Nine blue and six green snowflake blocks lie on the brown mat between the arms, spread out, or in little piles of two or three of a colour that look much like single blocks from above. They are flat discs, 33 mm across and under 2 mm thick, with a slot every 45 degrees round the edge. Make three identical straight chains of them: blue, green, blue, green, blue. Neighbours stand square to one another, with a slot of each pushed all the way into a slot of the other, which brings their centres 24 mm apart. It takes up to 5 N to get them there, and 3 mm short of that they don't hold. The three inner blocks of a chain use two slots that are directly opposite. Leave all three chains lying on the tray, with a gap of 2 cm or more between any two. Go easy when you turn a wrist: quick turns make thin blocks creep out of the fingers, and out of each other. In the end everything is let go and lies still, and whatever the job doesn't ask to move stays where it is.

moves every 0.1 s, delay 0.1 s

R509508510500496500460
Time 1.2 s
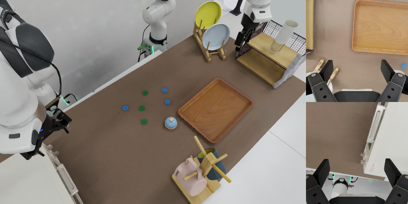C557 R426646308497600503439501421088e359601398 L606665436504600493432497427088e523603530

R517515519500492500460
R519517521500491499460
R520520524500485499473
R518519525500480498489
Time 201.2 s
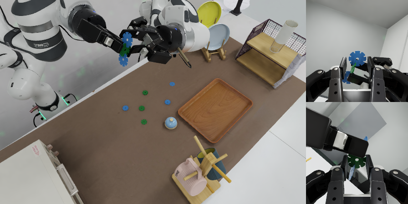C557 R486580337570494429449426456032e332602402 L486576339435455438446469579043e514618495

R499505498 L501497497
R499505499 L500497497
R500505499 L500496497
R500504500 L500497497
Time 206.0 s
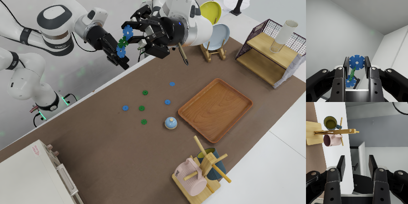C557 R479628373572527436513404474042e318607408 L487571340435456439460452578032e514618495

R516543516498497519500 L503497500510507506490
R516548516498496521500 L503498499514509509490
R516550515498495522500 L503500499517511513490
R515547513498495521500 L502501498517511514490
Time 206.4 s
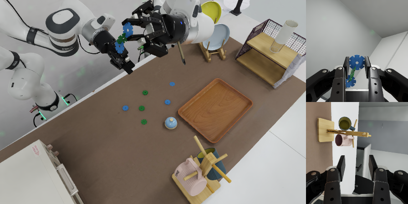C557 R482640377570538439529407476042e322605407 L487569341434457439471440574032e515618495

R514548510499494521500 L501502498519512515490
R514550508500494522500 L500502498520513517490
R513545507500494520500 L501502498518511515490
R513547505501492521500 L501501498519512516490
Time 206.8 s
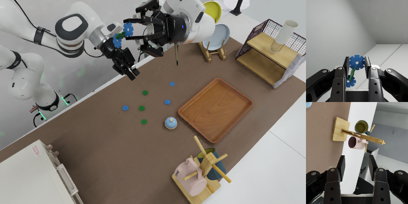C557 R484653380565550442547414479042e328603406 L487569341433457439492423563032e515618495

R513548505502491522500 L501502497521513517490
R513542504502492519500 L501501497518511515490
R513544502503491519500 L502501497519512516490
R514546501504490520500 L502501497521513518490
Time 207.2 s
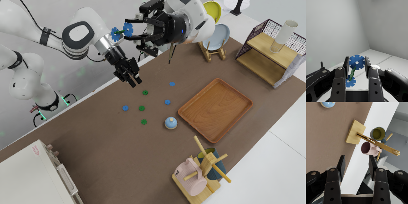C557 R485666380558562448563425481042e334602404 L487569341433457439514413547032e515618495

R513540501503491518500 L502501497518511515490
R514542499504490519500 L502501497519511516490
R514544498504489520500 L502501497520512518490
R515537498504490517500 L502501497517511515490
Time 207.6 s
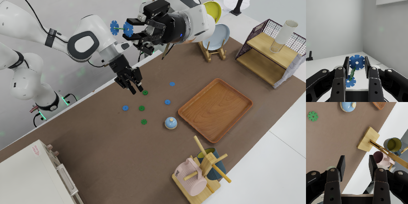C557 R485678379551574456576438483042e340601402 L487569341433457439535410525032e515618495

R515540497504489518500 L502501497519512516490
R515543497505489519500 L502502497521513518490
R514537498504490516500 L502501497518511515490
R515540497505489517500 L502501497519512516490
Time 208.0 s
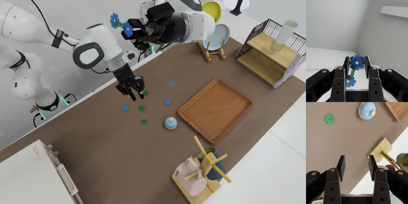C557 R485689378541584465587452487042e346600401 L487569341433457439553415502032e516618495

R514544497507488518500 L502501497521513518490
R514536498505490516500 L503501497517511515490
R514540497506489517500 L503501496519512517490
R514544499507488518500 L503501496521513519490
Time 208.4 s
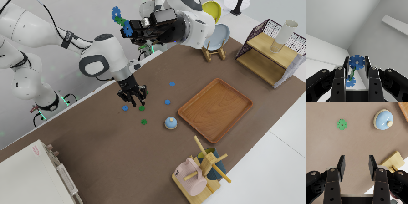C557 R485700376531592475594466492042e355601400 L487569341433457439566428479032e516618495

R512536500506489516500 L503502496517510515490
R512540499506489517500 L503502496519512516490
R511543501508488519500 L503502496522514519490
R510535503506490516500 L503502496517511515490
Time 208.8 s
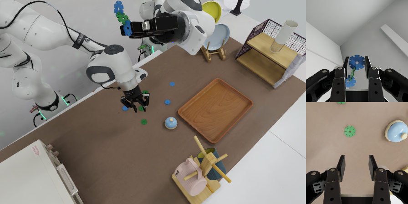C557 R486710375521597486598479498042e365602402 L488568341433457439573447457032e516618495

R512538503508489517500 L503502496519512517490
R512542504509488518500 L503502496521513518490
R510534504508489515500 L503503495517510515490
R511535500505492511500 L503503495516510514490
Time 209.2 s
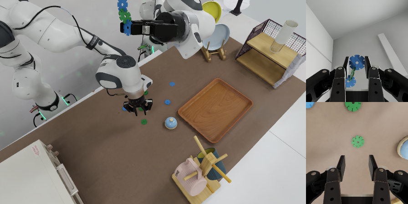C557 R486720376508600497600492506042e375604404 L488568341433457439574472439032e517618496

R511534501503494507500 L503502495515509514490
R508532504502495506500 L503503495515510513490
R508528505502496505500 L504503495513508511490
R509524505501496503500 L504503495513508511490
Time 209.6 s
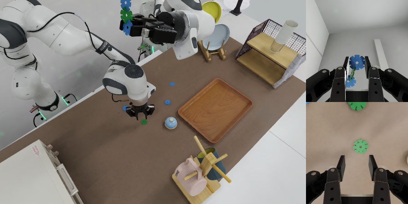C557 R486728375501600499600499509042e383607405 L488568341434457439570493429032e517618496

R510521505501496502500 L504503495513508511490
R510520504501496502500 L504503495512508511490
R510519504502496502500 L504503495511507510490
R509519504502497501500 L504504495510506509490
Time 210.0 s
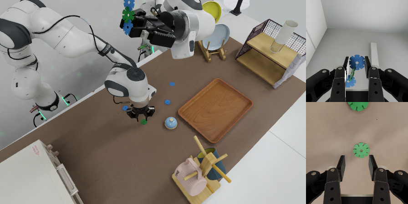C557 R486732375500600499600500509042e386608405 L488568341434457439564510423032e517618496

R509518504501497501500 L504504495511507510490
R509519504501497501500 L503504494513508511490
R508516505501496502500 L503504494510506508490
R508514505501496502500 L504504494506503504490
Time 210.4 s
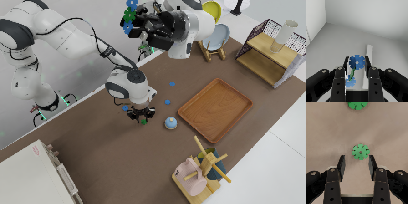C557 R487735375501600499600499509042e388609406 L488568341434457439556525421032e517618496

R508511505501497502500 L504504495503501502490
R508509505501497501500 L504504495
R508509505501497501500 L504503495
R508509505501497501500 L504503495
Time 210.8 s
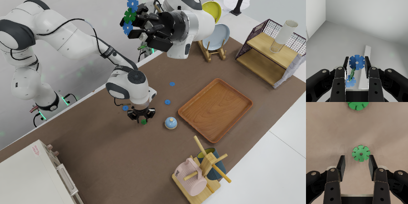C557 R487736375500600499600500509042e389610406 L488568341434457439554530421032e517618496

R508508504501497501500 L504503496
R507507501 L503501496
R504504499 L502500497
R502501499 L500498498
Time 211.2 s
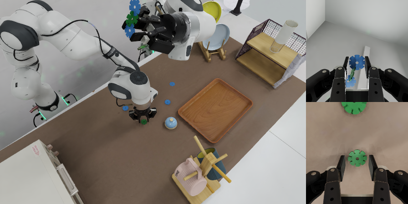C557 R489738376500600500599500512042e391611406 L489569340434457438554530421032e518618495

L499498499
R498497501
R497497502
R496497502
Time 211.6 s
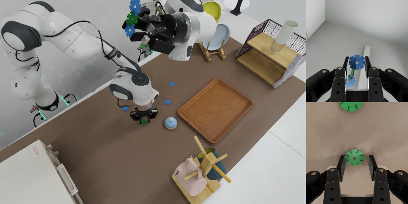C557 R490738376500600500599500512042e392612406 L489569340434457439554530421032e518619494

R496497502
R496497502
R496497502
R497497502
R497497501
R498497501
R498497501
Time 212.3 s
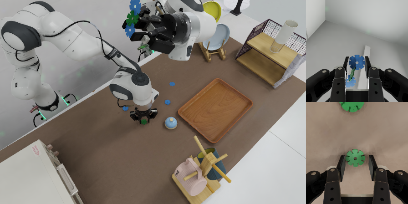C557 R489738376499600500599501512042e392612406 L489569340434457439554530421032e518619494

R498498501
R498499501
R498501500
R498501500
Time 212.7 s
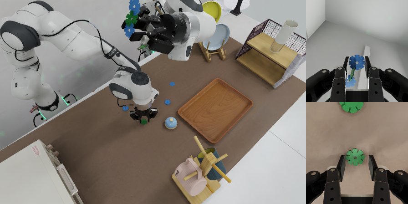C557 R489737376499600501599500512042e392611406 L489569340434457439554530421032e518619494

R498502500
R498501500
R498502500
R499502500
R500503500
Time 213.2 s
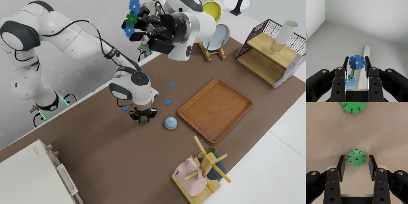C557 R488738376499600501599501512042e392611406 L489569340434457439554530421032e518619494

R501503500
R501503500
R502503500
R502503499
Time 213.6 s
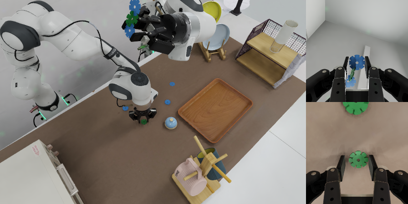C557 R488739376498600501599502512042e392611406 L489569340434457438554530421032e518619494

R503503499
R503504499
R504504499
R504504499
R505503498
R505503498
R505503498
R505503498
R504503499
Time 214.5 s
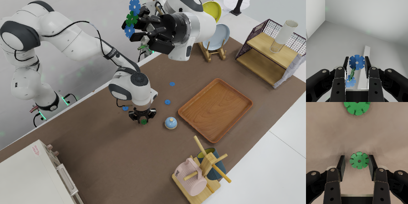C557 R488739377498600501599501512042e392611406 L489569340434457438554530421032e518619494

R503503499
R502503499
R502502499
R502502499
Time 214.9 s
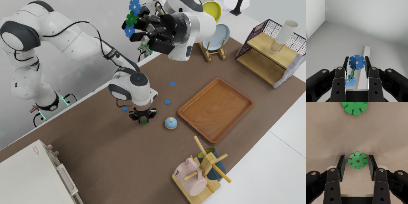C557 R488739376500600501599500512042e392611406 L489569340434457438554530421032e518619494

R502502499
R502502499
R502502499
R502502499
R502502499
R502501499
hold
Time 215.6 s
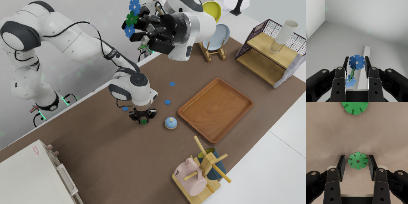C557 R488740376500600501599500512042e392611406 L489569340434457438554530421032e518619494

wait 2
R502501499500500500495
R502501499500500500495
R502501499500500500491
R501501500500500501495
hold
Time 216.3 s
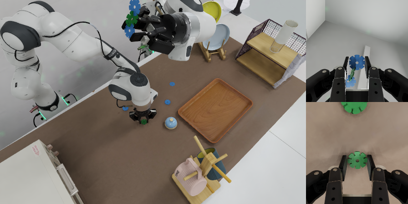C557 R488739376500600501599500512035e392611406 L489569340434457438554530421032e518619494

hold
R500502500
R500502500
R499502500
R499502500
R499502501
R499502500
R499502500
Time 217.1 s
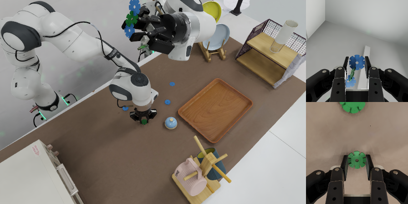C557 R489739376500600501599500512032e392612406 L489569340434457438554530421032e518619494

R499502500
R499502500
R499502500
R499502500
R499502500
R499502500
R499496500500500500468
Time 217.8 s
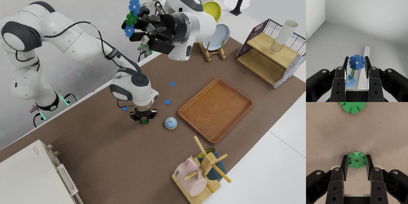C557 R489739376499600501599501512032e393612406 L489569340434457438554530421032e518619495

R499490500500500500468
R499471500498499499468
R499452500497497498490
R498437499493493495490
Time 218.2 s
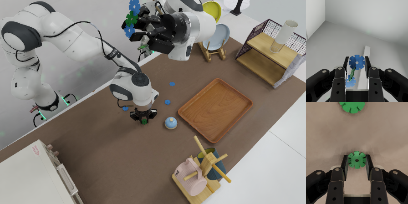C557 R489738376499600501599501513032e392611406 L489569340434457438554530421032e518619495

R495426498489489492490
R490422498487487491490
R485423499486487490490
R480428498486487490490
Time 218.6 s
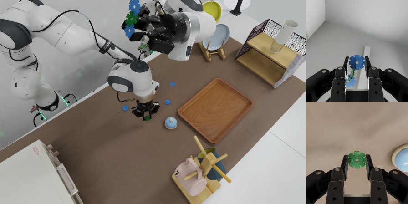C557 R493723373505599491597497524032e385608405 L489569340434457438554530421032e518619495

R477432496485486490490
R477435494485486491490
R478436492485486490490
R479437490484486490490
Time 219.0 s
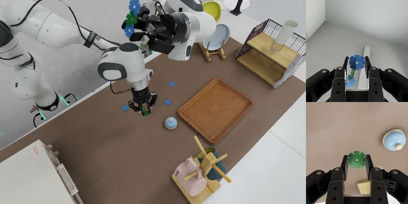C557 R493705370515596477592495539032e372603403 L489569340434457438554530421032e518619495

R478438487484486491490
R478440485484486491490
R477441482483486491490
R477442480482486492490
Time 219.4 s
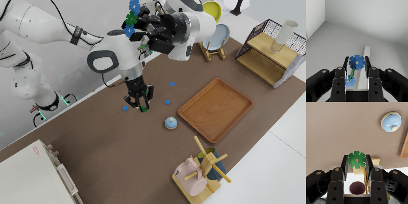C557 R492689365525590464585497552032e361601402 L489569340434457438554530421032e518619495

R477443480482485492490
R477443480482485492490
R478444481482485492490
R478444481481485492490
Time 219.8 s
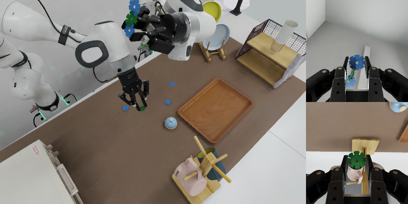C557 R490674358534581453578503562032e351600401 L489569340434457438554530421032e518619495

R478445482480485493490
R478445482480485493490
R478446482480486494490
R477446483480486494490
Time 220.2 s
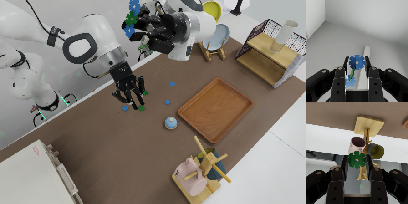C557 R488659350543570443570514570032e343601401 L489569340434457438554530421032e518619495

R477446483479487494490
R477446484479487494490
R476447485478488494490
R476448486478488495490
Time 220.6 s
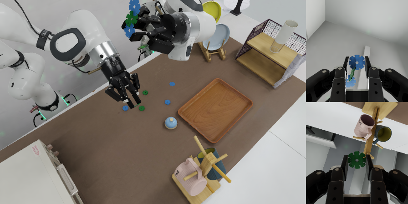C557 R487644342552556435563526573032e337601402 L489569340434457438554530421032e518619495

R476448486478489495490
R477447488478489496490
R479444489478490495490
R481441491477490495490
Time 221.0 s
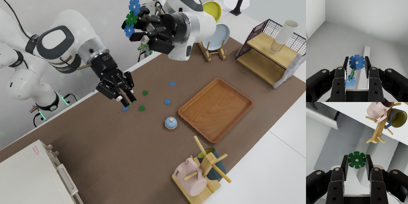C557 R484630335558540429558540571032e333602403 L489569340434457438554530421032e518619495

R484439492477491495490
R486439496477492496490
R489439499477493496490
R491438504477494495490
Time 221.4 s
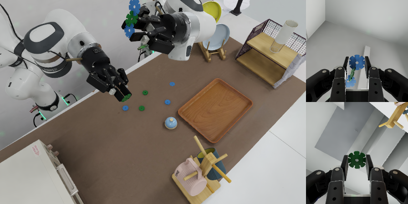C557 R482615330564523426554555563032e331602405 L489569340434457438554530421032e518619495

R493438507477494495490
R497439512478494494490
R500440516480495495490
R503445518486496496490
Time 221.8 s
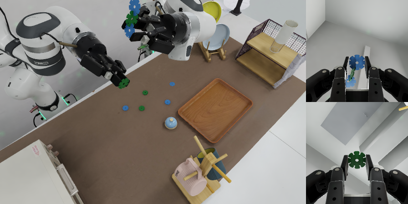C557 R483598331566504425553568551032e331602406 L489569340434457438554530421032e518619495

R505449519492497496490
R504459515495497498490
R503468511498498498490
R500480506
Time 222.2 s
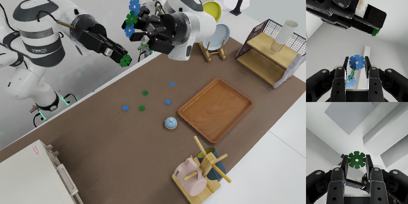C557 R486584336568495427554571546032e332602406 L489569340434457438554530421032e518619495

R497488503
R495493502
R494495501
R493495502
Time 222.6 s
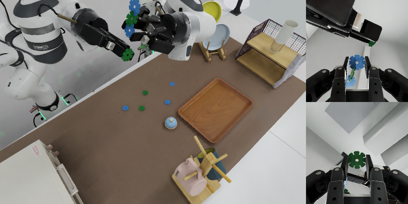C557 R487582337568495427554571545032e334602406 L489569340434457438554530421032e518619495

R492495502
R493496502
R493497502
R493498502
